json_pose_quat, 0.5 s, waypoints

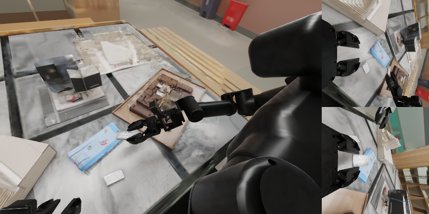R 383 198 100, 36 83 -43, 85 -48 -20, 50. L 244 490 152, 57 -35 -74, -53 -85 0, 40. Camera 59 337 732, 46 -46 -75, -58 -80 13
{"right": {"position": [0.383, 0.198, 0.100], "rotation": [0.340, -0.755, -0.381, -0.410], "gripper": 0.050}, "left": {"position": [0.244, 0.490, 0.152], "rotation": [0.097, 0.898, -0.257, 0.344], "gripper": 0.040}}

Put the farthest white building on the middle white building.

{"right": {"position": [0.274, 0.294, 0.071], "rotation": [0.338, -0.664, -0.549, -0.379], "gripper": 0.009}}
